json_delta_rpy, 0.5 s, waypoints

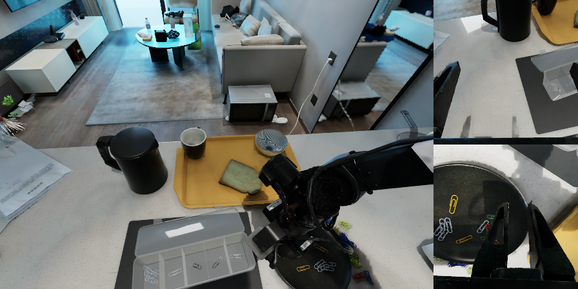R 318 -106 99, 3 12 -99, 85 53 9, 16. L 148 322 285, 96 -7 -26, -10 -99 -8, 101. Camera 170 37 573, 68 -1 -74, 0 -100 0

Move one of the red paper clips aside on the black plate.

{"right": {"position": {"x": 21.9, "y": -94.2, "z": -56.6}, "rotation": {"roll": -7.0, "pitch": -0.3, "yaw": 12.2}}, "left": {"position": {"x": -0.1, "y": -0.3, "z": -3.0}, "rotation": {"roll": 0.0, "pitch": -0.1, "yaw": -0.1}}}
